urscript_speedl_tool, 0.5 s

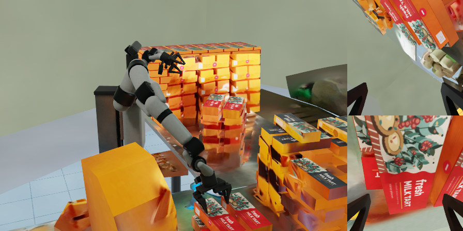R 163 817 1236, 28 95 -16, 89 -19 41, 90. L 46 487 2138, 84 47 -26, -19 72 67, 89. Base. Camera 1009, 0 34 94, 100 0 0

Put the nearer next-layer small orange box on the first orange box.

speedl(in_tool([0.008, -0.002, 0.019, 0.00, 0.02, -0.01]), a=5) # right
rq_move(0) # right
speedl(in_tool([0.000, 0.000, 0.000, 0.00, 0.00, 0.00]), a=5) # left
rq_move(2) # left
set_base([0.000, 0.000, 0.000])
